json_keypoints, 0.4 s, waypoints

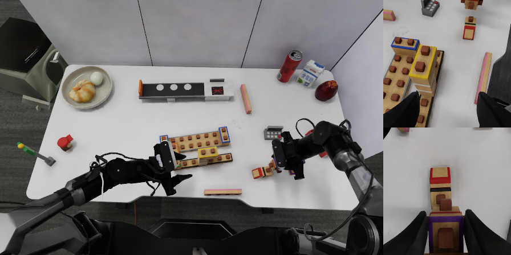R 230 -259 119, -3 27 -96, 98 18 2, 31. L 185 36 181, 27 -72 -64, -94 -35 0, 51. Camera 2 0 859, 42 3 -91, 4 -100 -1
{"right": {"points": [233.5, -292.4, 234.6, 205.1, -264.0, 118.6, 255.1, -255.0, 119.8]}, "left": {"points": [152.5, 122.6, 257.7, 151.4, 23.6, 180.9, 218.4, 48.6, 181.0]}}

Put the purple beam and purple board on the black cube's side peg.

{"right": {"points": [229.7, -291.5, 239.0, 215.1, -259.4, 123.9, 234.8, -255.6, 124.2]}, "left": {"points": [152.6, 122.5, 257.8, 151.3, 23.6, 181.1, 218.7, 48.7, 181.2]}}
